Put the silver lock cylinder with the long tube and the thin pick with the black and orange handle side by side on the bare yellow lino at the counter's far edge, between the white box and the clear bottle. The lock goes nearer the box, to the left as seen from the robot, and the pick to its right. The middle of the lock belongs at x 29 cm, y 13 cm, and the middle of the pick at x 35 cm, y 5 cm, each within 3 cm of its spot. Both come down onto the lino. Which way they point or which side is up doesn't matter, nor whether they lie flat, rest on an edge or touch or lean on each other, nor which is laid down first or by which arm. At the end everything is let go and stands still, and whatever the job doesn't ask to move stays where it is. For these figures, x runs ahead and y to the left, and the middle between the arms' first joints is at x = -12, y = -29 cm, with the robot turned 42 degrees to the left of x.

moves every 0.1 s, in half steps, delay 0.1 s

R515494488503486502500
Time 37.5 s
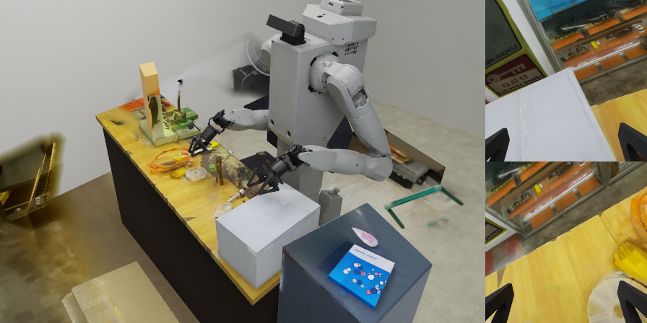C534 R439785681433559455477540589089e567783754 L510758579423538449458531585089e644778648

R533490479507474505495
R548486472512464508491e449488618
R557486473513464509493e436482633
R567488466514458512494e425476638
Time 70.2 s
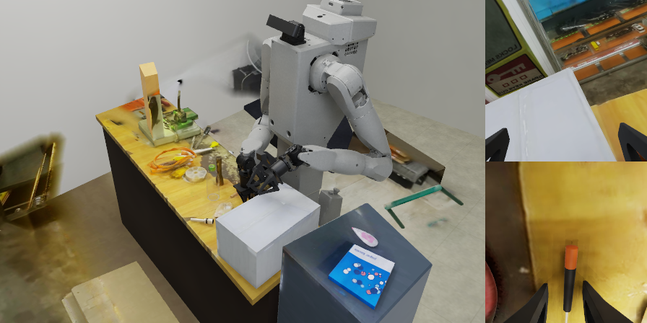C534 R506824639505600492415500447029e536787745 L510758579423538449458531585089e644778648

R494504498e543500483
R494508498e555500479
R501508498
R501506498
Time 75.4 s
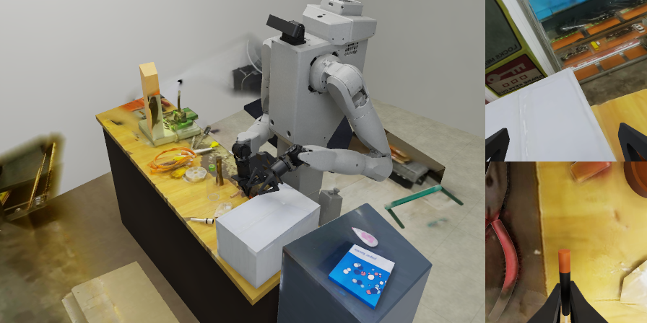C534 R505812639513597481415501447008e535787747 L510758579423538449458531585089e644778648

hold
R473494486503496499492
R449490472506490499492
R438490477508492503492e343478492
R413490475512492503492e316460479
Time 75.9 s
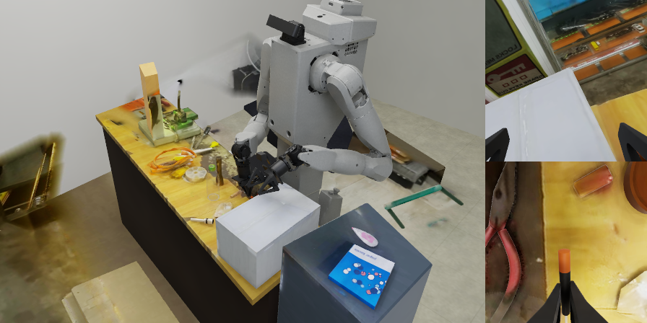C534 R505811636516597481417503444008e525786746 L510758579423538449458531585089e644778648

R412486466513486502492e309446464
R418486464514484500492e322440456
R406482457517484500492e324428443
R392476453519482501492e323416433
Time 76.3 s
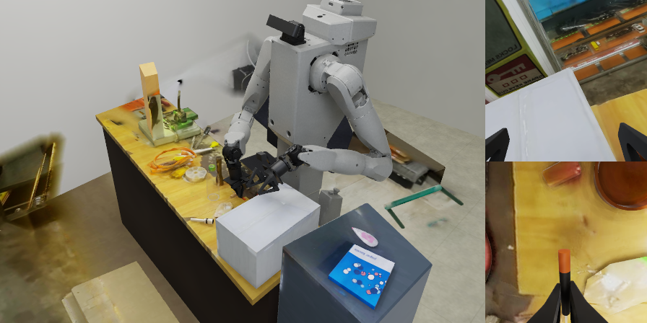C534 R496809632517598487421506439008e503781743 L510758579423538449458531585089e644778648

R381474451519480501492e325404427
R372474449519478501492e338400421
R365474449521478502492e350398418
R358472449519478504492e363396417
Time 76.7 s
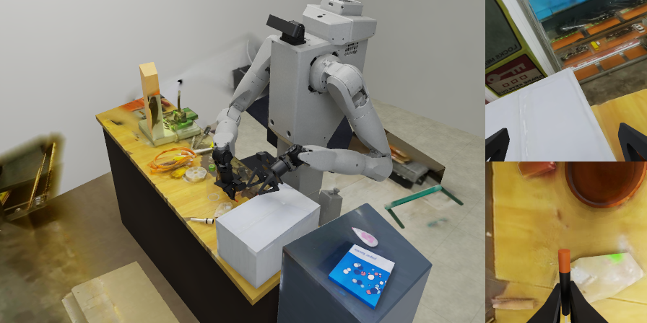C534 R487808627519598495427511433008e485773735 L510758579423538449458531585089e644778648

R351476456517478504492e376398426
R349480462513478506492e389402436
R351484471510480507492e403406446
R355496486504484508492e420422472
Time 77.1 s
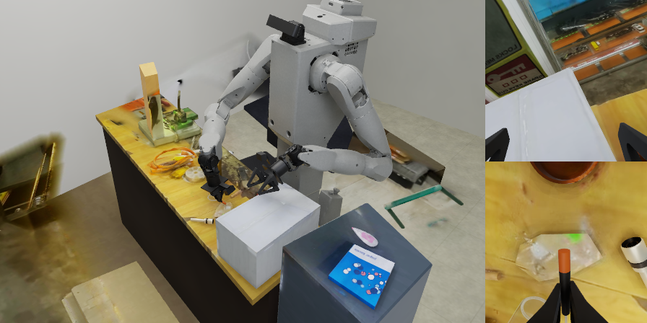C534 R473806621518598503434515426008e471762727 L510758579423538449458531585089e644778648

R366508501499490509492e438438494
R388516516497496508492
R422534529497498505492
R449554533493500503492
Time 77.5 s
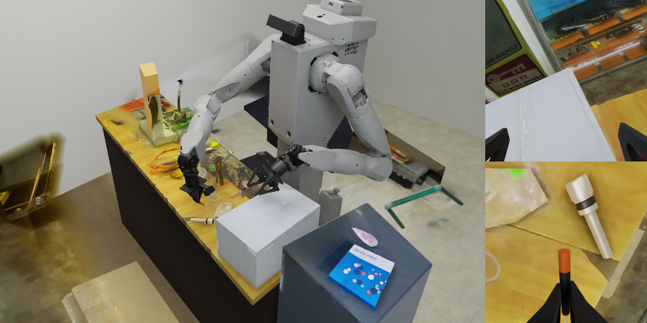C534 R449807620512599502439509421008e461752726 L510758579423538449458531585089e644778648

R471548529e490496532
R483552529498502499492e491494528
R469546525495502504492
R469536513495502504492
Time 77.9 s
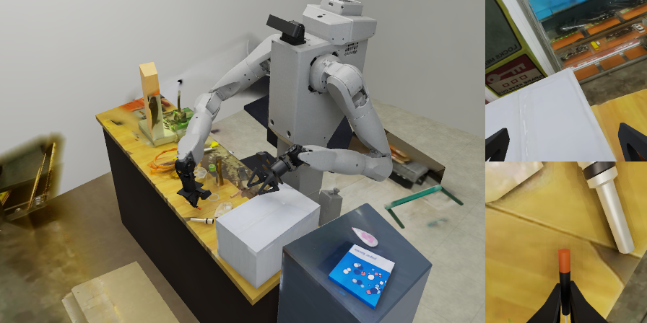C534 R445817625512599498440506420008e461753731 L510758579423538449458531585089e644778648

R488538514
R498532511
R503520502
R503510499500500500516
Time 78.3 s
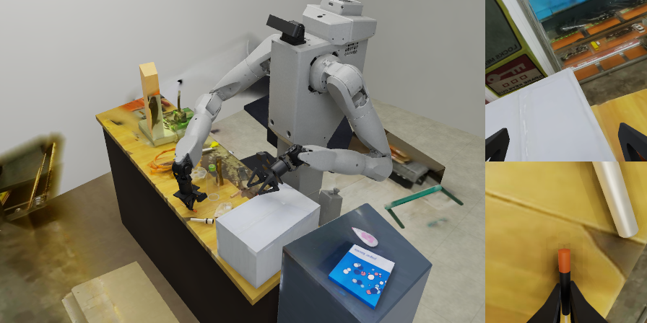C534 R442822627511599497439504421008e461754733 L510758579423538449458531585089e644778648

R499506502500500500516
R496504502500500500513
R496502502
R496502502
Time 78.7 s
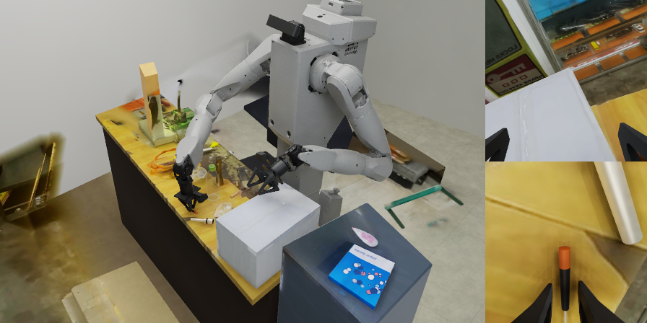C534 R443823626511599496439504421022e462754733 L510758579423538449458531585089e644778648

R498504503
hold
R500484500
R498466499
R500442500
R497422498e466462511
R495412497e460454512
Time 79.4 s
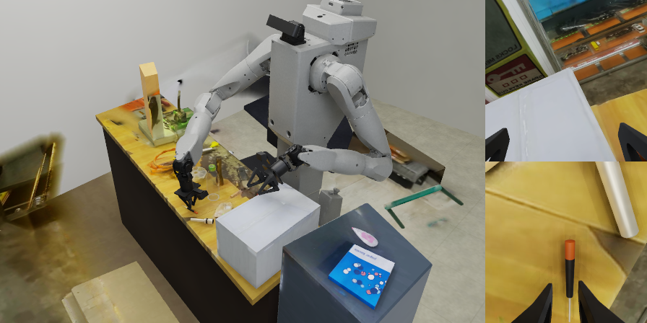C534 R443817627512599497439505421022e460752734 L510758579423538449458531585089e644778648

R489406498
R492442497
R499478497
R504500501
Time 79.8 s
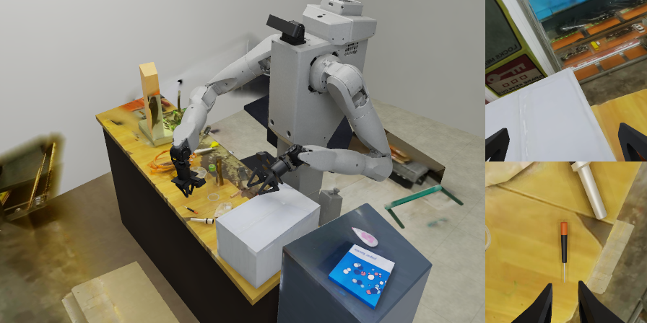C534 R441803626510599496439503421022e454745735 L510758579423538449458531585089e644778648

R509506504
R508502503
R506500499
hold
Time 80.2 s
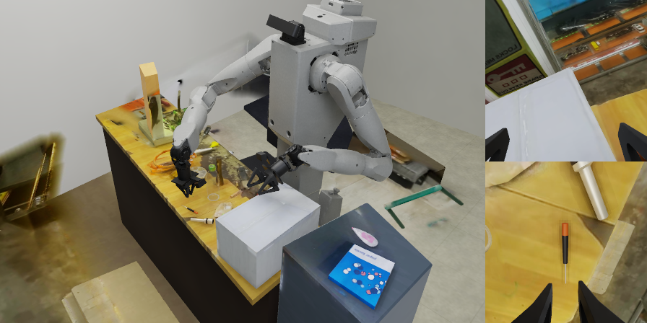C534 R442803627510599496439503421022e454745735 L510758579423538449458531585089e644778648

hold
hold
hold
hold
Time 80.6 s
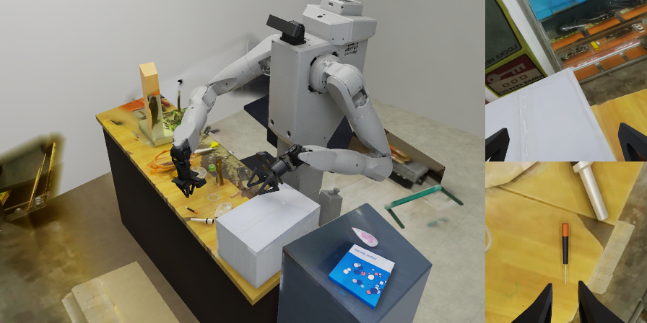C534 R442803627510599496439503421022e454745735 L510758579423538449458531585089e644778648

hold
hold
hold
hold
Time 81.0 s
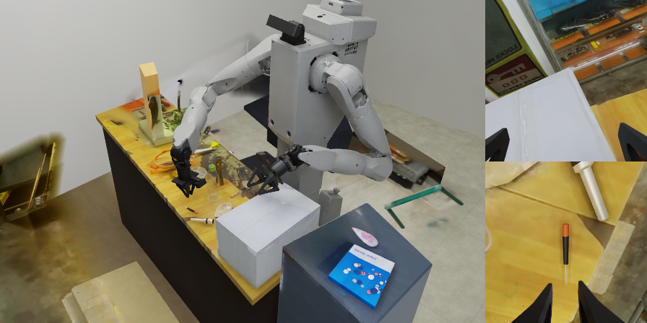C534 R442803627510599496439503421022e454745735 L510758579423538449458531585089e644778648

hold
hold
hold
hold
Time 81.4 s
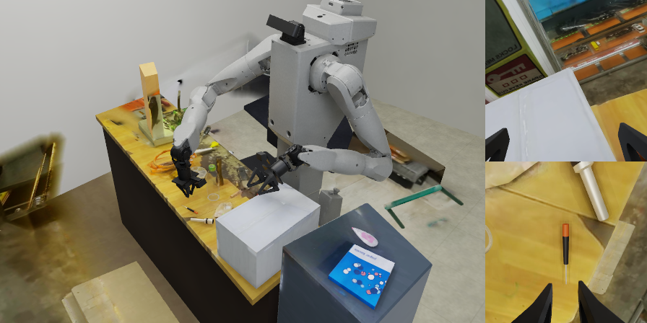C534 R442803627510599496439504421022e454745735 L510758579423538449458531585089e644778648

done
